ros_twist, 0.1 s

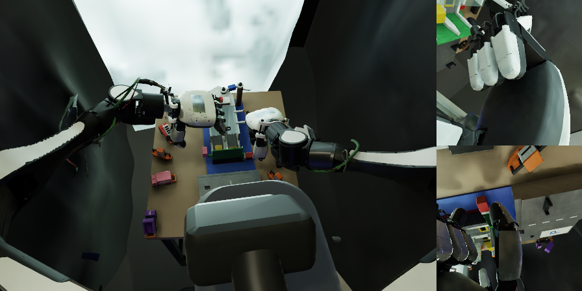R 424 -89 54, -11 57 -82, -99 -7 9, 37, tips 43 104 67, 46 42 73, 22 75 5, 35 74 -9, 46 75 -28. L 433 61 117, -49 -23 -84, 17 -97 16, 94, tips 31 -134 75, 35 -13 79, 22 -73 14, 35 -74 -2, 50 -73 -16. Camera 22 43 765, 51 -3 -86, -4 -100 1

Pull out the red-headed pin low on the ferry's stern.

right_twist: {linear: {x: 0.000, y: 0.000, z: 0.000}, angular: {x: 0.00, y: 0.00, z: 0.00}}
right_gripper: {position: 0.034}
right_thumb: {thumb_x: 0.000, thumb_y: 0.000, thumb_z: 0.000}
right_index: {index_x: 0.000, index_y: 0.000, index_z: 0.000}
right_middle: {middle_x: 0.000, middle_y: 0.000, middle_z: 0.000}
right_ring: {ring_x: 0.000, ring_y: 0.000, ring_z: 0.000}
right_little: {little_x: 0.000, little_y: 0.000, little_z: 0.000}
left_twist: {linear: {x: 0.001, y: -0.004, z: 0.000}, angular: {x: -0.01, y: 0.05, z: 0.01}}
left_gripper: {position: 0.094}
left_thumb: {thumb_x: 0.000, thumb_y: 0.000, thumb_z: 0.000}
left_index: {index_x: 0.000, index_y: 0.000, index_z: 0.000}
left_middle: {middle_x: 0.000, middle_y: 0.000, middle_z: 0.000}
left_ring: {ring_x: 0.000, ring_y: 0.000, ring_z: 0.000}
left_little: {little_x: 0.000, little_y: 0.000, little_z: 0.000}
